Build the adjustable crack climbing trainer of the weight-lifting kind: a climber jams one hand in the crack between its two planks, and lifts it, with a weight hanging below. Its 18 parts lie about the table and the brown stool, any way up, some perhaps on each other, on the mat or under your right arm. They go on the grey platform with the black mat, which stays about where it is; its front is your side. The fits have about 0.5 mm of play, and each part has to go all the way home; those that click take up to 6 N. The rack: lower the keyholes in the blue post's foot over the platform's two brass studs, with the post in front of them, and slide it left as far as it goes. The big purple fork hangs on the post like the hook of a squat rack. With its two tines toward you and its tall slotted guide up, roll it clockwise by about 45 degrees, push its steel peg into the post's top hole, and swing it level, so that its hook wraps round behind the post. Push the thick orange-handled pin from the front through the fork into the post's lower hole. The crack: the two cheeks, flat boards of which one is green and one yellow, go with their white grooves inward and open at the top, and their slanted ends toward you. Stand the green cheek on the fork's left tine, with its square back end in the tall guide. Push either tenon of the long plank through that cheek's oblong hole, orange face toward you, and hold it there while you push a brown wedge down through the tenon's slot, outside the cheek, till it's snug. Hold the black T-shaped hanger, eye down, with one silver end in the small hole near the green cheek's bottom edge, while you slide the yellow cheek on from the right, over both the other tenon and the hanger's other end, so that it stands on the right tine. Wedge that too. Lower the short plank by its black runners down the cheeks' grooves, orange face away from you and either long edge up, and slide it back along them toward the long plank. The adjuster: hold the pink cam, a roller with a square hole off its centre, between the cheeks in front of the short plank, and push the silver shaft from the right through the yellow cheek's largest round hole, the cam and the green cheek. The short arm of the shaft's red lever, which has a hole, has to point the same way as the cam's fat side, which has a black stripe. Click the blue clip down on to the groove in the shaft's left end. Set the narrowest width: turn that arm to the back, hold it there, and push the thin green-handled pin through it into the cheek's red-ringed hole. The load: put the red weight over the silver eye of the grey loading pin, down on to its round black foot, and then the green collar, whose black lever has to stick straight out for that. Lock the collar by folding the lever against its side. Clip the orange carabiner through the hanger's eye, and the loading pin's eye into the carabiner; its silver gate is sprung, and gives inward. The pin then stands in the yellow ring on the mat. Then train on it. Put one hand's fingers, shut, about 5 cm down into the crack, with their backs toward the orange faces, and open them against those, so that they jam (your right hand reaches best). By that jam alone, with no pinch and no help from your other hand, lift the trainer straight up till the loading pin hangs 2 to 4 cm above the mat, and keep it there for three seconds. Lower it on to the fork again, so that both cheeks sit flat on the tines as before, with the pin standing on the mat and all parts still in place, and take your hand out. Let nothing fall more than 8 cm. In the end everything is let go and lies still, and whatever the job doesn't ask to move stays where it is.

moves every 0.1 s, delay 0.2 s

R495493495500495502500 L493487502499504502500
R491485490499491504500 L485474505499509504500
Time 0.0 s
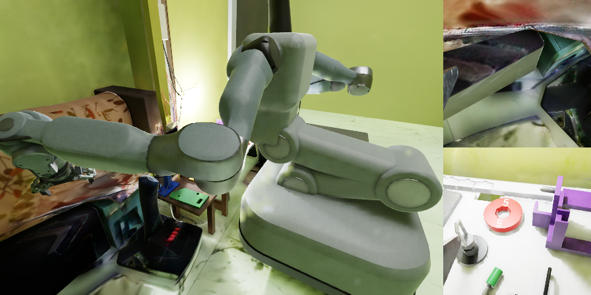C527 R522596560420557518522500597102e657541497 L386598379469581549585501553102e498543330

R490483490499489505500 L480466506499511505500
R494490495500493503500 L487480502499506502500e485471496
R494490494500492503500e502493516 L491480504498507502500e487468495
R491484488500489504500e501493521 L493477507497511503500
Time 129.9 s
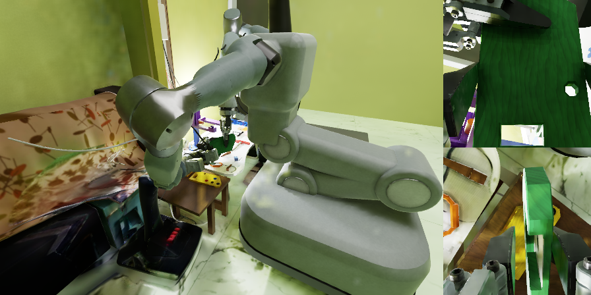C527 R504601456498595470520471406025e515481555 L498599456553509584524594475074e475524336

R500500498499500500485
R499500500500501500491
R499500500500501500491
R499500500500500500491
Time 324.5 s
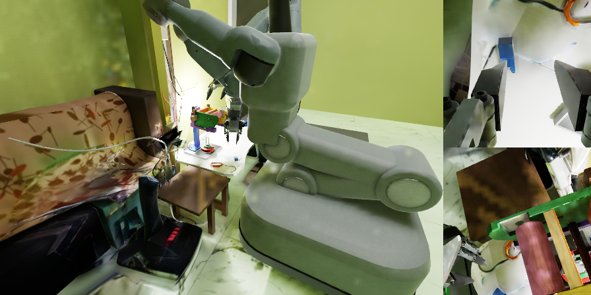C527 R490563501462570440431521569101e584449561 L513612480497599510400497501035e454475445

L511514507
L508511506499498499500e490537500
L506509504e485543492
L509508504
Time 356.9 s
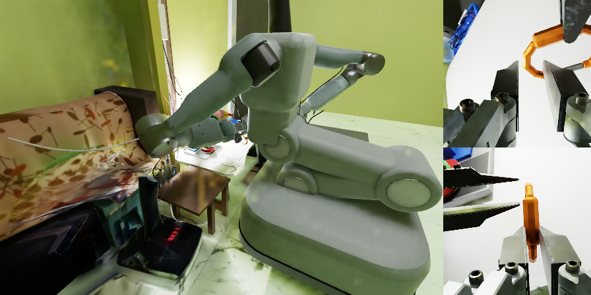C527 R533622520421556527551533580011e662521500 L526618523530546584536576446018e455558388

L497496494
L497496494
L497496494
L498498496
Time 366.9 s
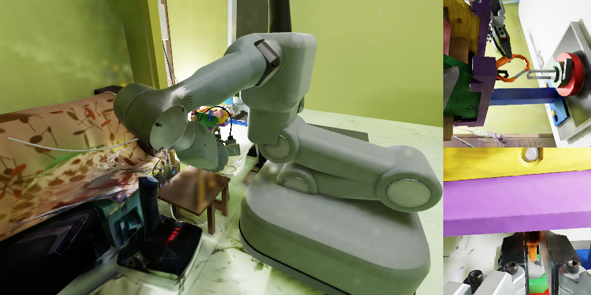C527 R485607514451525417414501551011e605577544 L497602478503524597512596476101e472526338

hold
hold
hold
L497503504500499492460
L494507509499497484460
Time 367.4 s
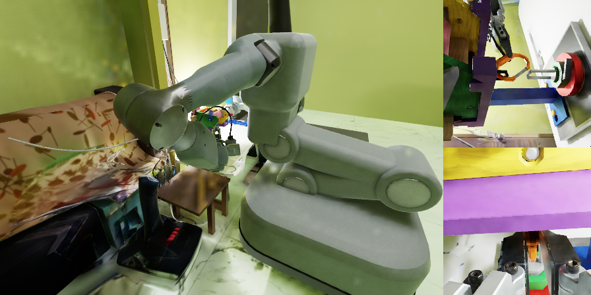C527 R485607514451527417414501551011e605577545 L497602478503524597512596476101e472526339

L491507512500497482460
L492507512500497482460
L491508512500497482465
L492508512500497481477
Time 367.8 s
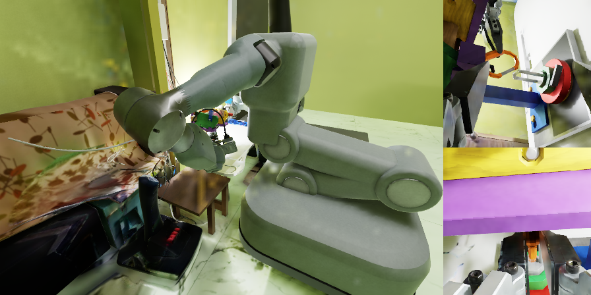C527 R485607514451527417414501551011e605577545 L495605481505524597534591476055e470529341

L491509512500497482491
L492509512500497482500
L492508512499497482500
L491508512499498482500
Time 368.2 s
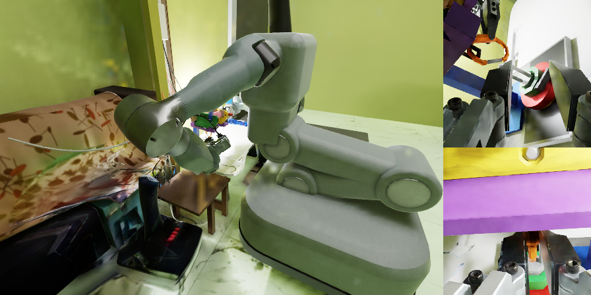C527 R485607514451527417414501551011e605577545 L492608485507523597560577478027e468533344

L491507512500498482500e499513507
L490509512500497482500e500514507
L492510511499496482500
L493509512499497482500
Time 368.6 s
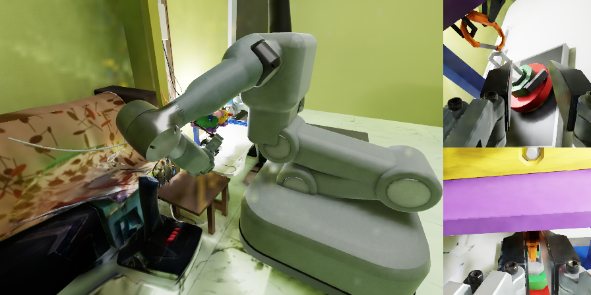C527 R485607514451527417414501551011e605577545 L489612490509521597579557480027e466538348

L493508512500497482500
L491508512500497482500
L492508511500497483500
L492507509500498486500
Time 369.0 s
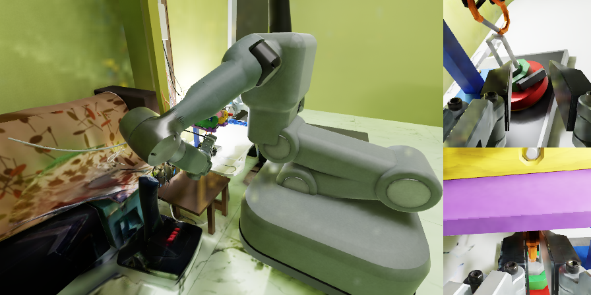C527 R485607514451527417414501551011e605577545 L486615494510520598593533484027e465542352

L494506508500499489500
L496503505500499495500e503507501
L497501505500499495500e505507499
L498503504499499492500
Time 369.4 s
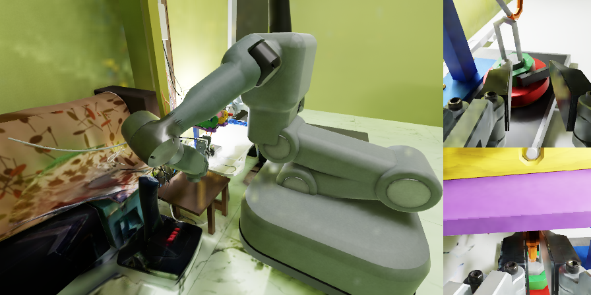C527 R485607514451527417414501551011e605577545 L484618497511518598598515486027e464545355

L496504506500498492500
L497503506500498492500
L498503505500499493500
L499501503
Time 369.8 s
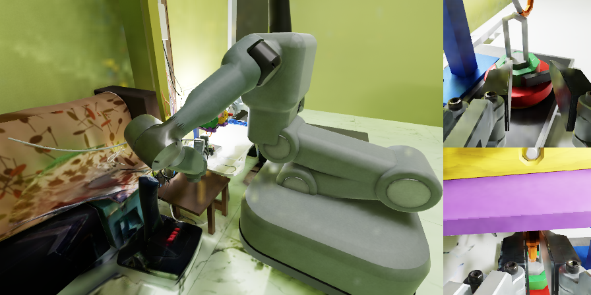C527 R485607514451527417414501551011e605577545 L482619499511517598599504488027e465548356

L500500502
hold
hold
hold
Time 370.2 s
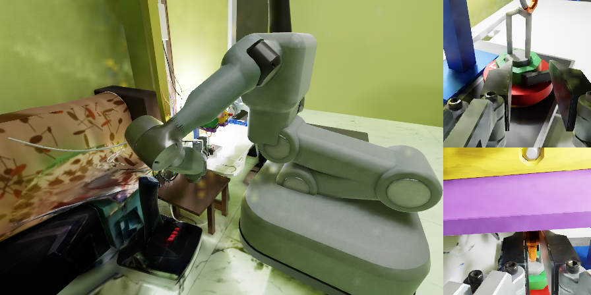C527 R485607514451527417414501551011e605577545 L482620500511517598599500489027e464548357

hold
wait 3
L500501508500501500489
L500502514500501500489
L499501511500501500493
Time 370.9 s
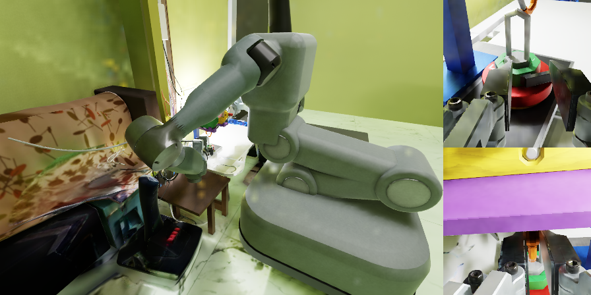C527 R485607514451527417414501551011e605577545 L482620500511517598599500489026e464549357

L499502508
L499503509
L500502510499501500500
L499502508e503507502
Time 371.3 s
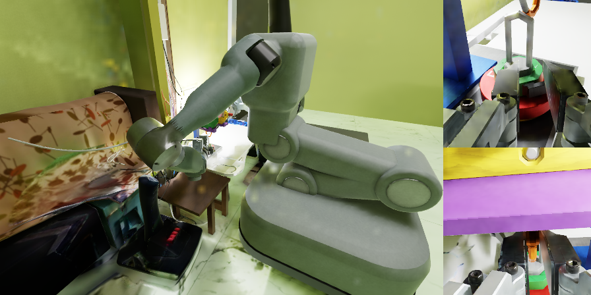C527 R485607514451527417414501551011e605577545 L483620505512517598599499488017e463551360

L499501505e505506499
L501501504
L501502504
L502502505
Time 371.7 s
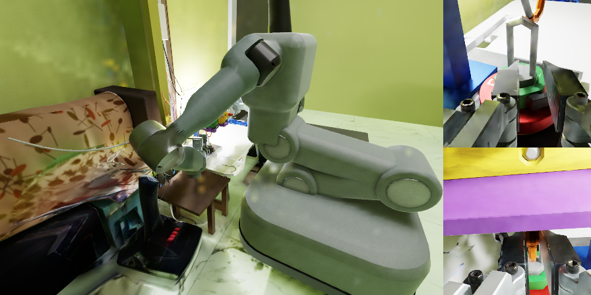C527 R485607514451527417414501551011e605577545 L482621508513517598599499487017e464553362

L501503505
L500502503500500500483
L499501501500500500483
L499501500500500500491
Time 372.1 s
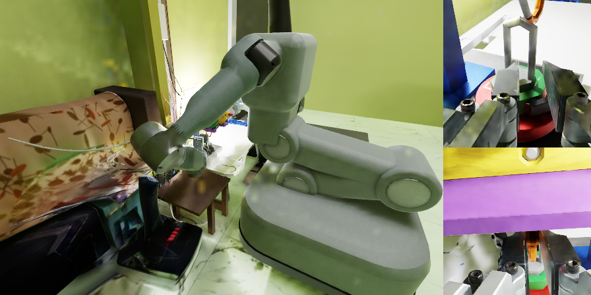C527 R485607514451527417414501551011e605577545 L483621510513517598599499487014e464555363

hold
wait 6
R499500500501500499490
hold
R499500500
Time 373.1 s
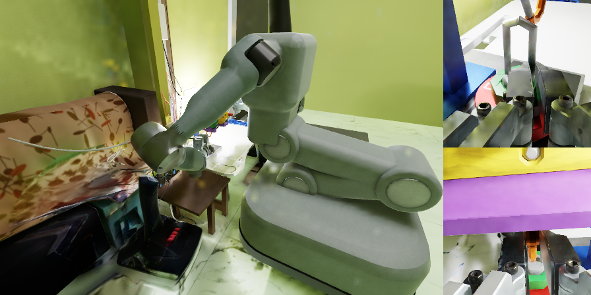C527 R485607514451527417414501551011e605577545 L483621510513517598599499487005e464555363

R500502500
R500503500
R500503500
R499503499
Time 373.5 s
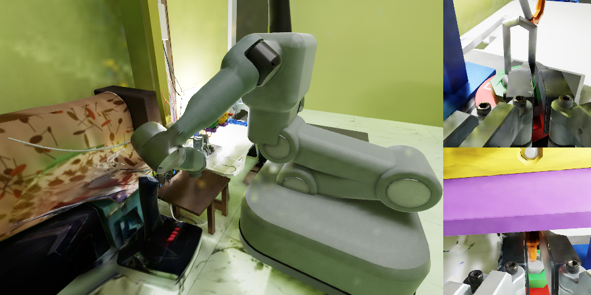C527 R485607514451528417414501551011e605577545 L483621510513517598599499487005e464555363

R498503498
R498502498
R498502498
R498502498
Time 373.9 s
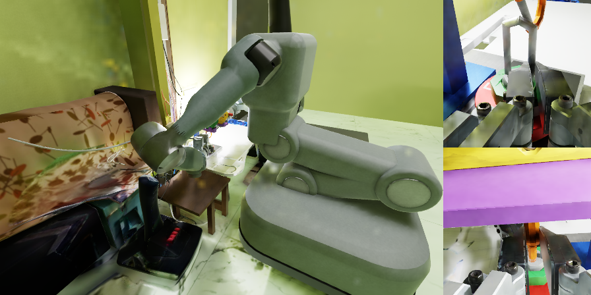C527 R485608514452528417414501551011e604577545 L483621510513517598599499487005e464555363

R497502497499500501490
R497503497e496507491
R498503496498500501490e495508491
R498502497495500503490
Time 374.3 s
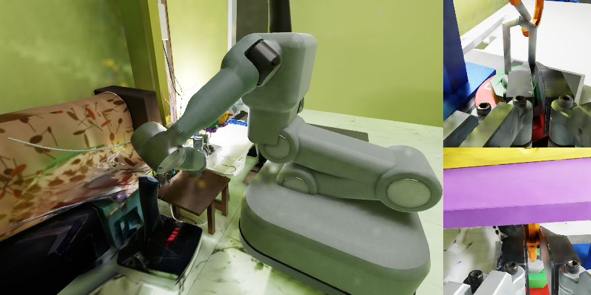C527 R484609513451527417414501551011e604578544 L483621510513517598599499487005e464555363

R499503498492500505490
R498504498491501505490
R498504499491501504490
R498502499493500503490
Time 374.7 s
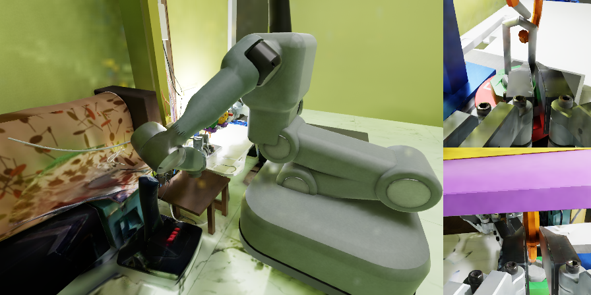C527 R484609512450518415414500550011e602581540 L483621510513517598599499487005e464555363

R498501499495500502490
R497500498496500502490
R498499497496500503490
R498498498497500502490
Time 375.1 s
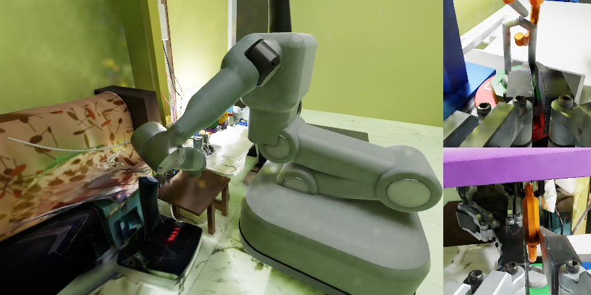C527 R483610511450508414414501551011e599583537 L483621510513517598599499487005e464555363

R498498499
R498497499499500501490
R499496498
R500499499
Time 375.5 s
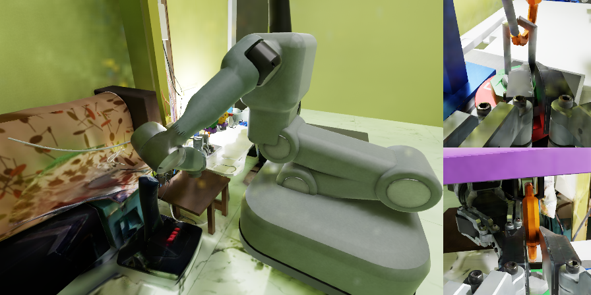C527 R483609511450505414414501551011e598584536 L483621510513517598599499487005e464555363

R500501501
R501503502
R501503503500500500490
R501502502
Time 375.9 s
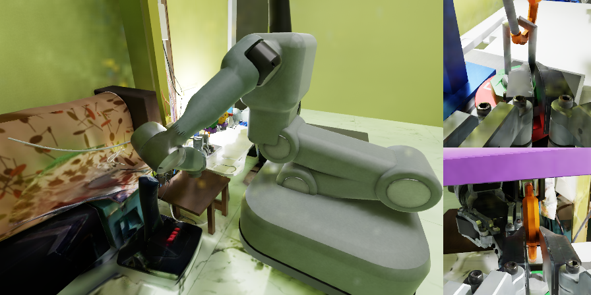C527 R483609511449504414414500551011e598584536 L483621510513517598599499487005e464555363

hold
hold
hold
L500500500500500500514
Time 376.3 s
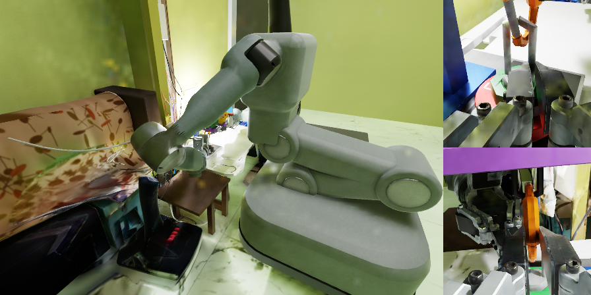C527 R483610511449504414414500551011e598584537 L483621510513517598599499487005e464555363

L500500500500500500513
L501499500500500500510
L502496501
L501497501
L501497501
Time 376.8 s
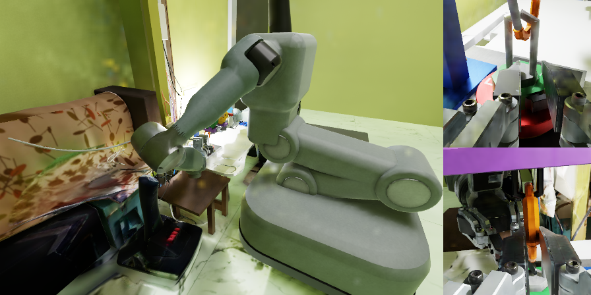C527 R483610511450504414414500551011e598584537 L482622510513518598599499487016e464555363

L501497501
L500496495
L499495489
L499494484
L501494485
L501494487
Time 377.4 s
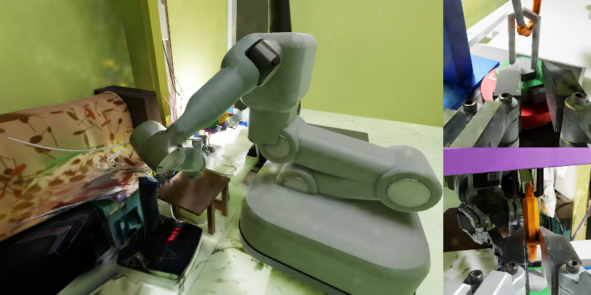C527 R483610511450504414414500550011e598584537 L481622506513518598599499487016e464553361

L502495493
L502495494501501500540e506500492
L502494494501501500540e507500491
L499495493501500500534
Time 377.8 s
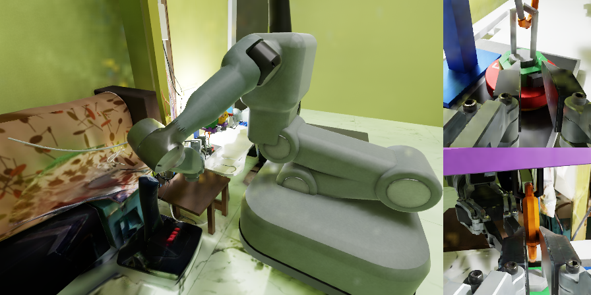C527 R483610511450504414414500550011e598584537 L481621502513518598599499487026e465550357

L500495495501501501515
L501495495501501501506
L501494495
L501494496
